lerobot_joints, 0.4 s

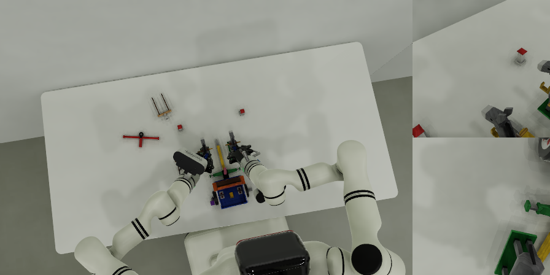R joints 64 99 -150 -104 30 79 -97, 364 -46 104, 48 13 -87, -25 97 0, 13. L joints -34 -87 141 105 -31 -44 -35, 366 55 106, 45 -45 -77, -71 -71 1, 13. Camera 222 81 1385, 16 -3 -99, -25 -97 -1
{"right_j1.pos": 63.9, "right_j2.pos": 99.0, "right_j3.pos": -149.6, "right_j4.pos": -103.6, "right_j5.pos": 30.5, "right_j6.pos": 78.6, "right_j7.pos": -97.1, "right_grip.pos": 22, "left_j1.pos": -33.9, "left_j2.pos": -87.5, "left_j3.pos": 140.9, "left_j4.pos": 104.8, "left_j5.pos": -31.1, "left_j6.pos": -44.3, "left_j7.pos": -34.7, "left_grip.pos": 21}

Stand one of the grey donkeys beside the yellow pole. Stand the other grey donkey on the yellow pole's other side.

{"right_j1.pos": 62.9, "right_j2.pos": 100.2, "right_j3.pos": -151.2, "right_j4.pos": -101.6, "right_j5.pos": 28.7, "right_j6.pos": 76.7, "right_j7.pos": -97.1, "right_grip.pos": 0, "left_j1.pos": -32.6, "left_j2.pos": -89.3, "left_j3.pos": 142.0, "left_j4.pos": 102.2, "left_j5.pos": -29.2, "left_j6.pos": -42.2, "left_j7.pos": -34.1, "left_grip.pos": 0}
